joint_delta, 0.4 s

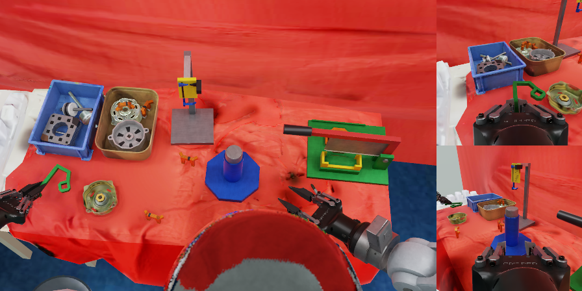R joints 26 29 -123 119 57 31 15, 374 -81 127, 54 77 -33, 82 -57 0, 35. L joints 124 -44 -66 -96 -42 0 37, 358 485 61, 81 -32 -50, -37 -93 0, 9. Camera -33 21 1107, 46 5 -89, 12 -99 0

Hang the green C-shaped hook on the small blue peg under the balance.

R500500500500500500500499 L508507503498490496495491
